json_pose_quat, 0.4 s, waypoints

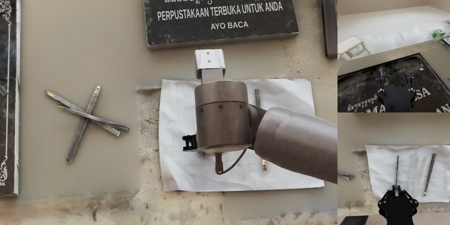R 265 -256 13, 1 0 -100, -5 -100 0, 10. L 475 342 138, 80 -20 -57, -26 -96 -2, 70. Camera 150 -172 757, 24 -3 -97, -6 -100 1
{"right": {"position": [0.265, -0.256, 0.013], "rotation": [0.001, -1.000, 0.027, -0.003], "gripper": 0.010}, "left": {"position": [0.475, 0.342, 0.138], "rotation": [0.051, 0.876, -0.123, 0.463], "gripper": 0.070}}

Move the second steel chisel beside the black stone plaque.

{"right": {"position": [0.264, -0.256, 0.011], "rotation": [0.001, -1.000, 0.025, 0.000], "gripper": 0.000}}
